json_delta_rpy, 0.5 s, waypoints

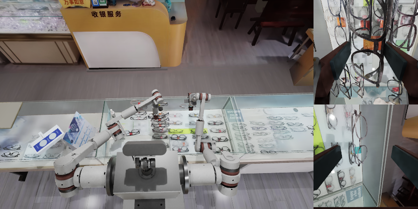R 635 -316 97, 43 0 -90, 90 0 43, 77. L 526 -37 84, 0 0 -100, -100 0 0, 53. Camera -165 -45 1338, 54 0 -84, -2 -100 -1

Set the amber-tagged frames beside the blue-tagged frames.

{"right": {"position": {"x": -64.8, "y": 135.8, "z": -4.4}, "rotation": {"roll": 28.6, "pitch": 13.2, "yaw": 8.9}, "grip": 0.99}, "left": {"position": {"x": 0.0, "y": -0.3, "z": 0.1}, "rotation": {"roll": 0.1, "pitch": -0.1, "yaw": 0.1}, "grip": 0.15}}
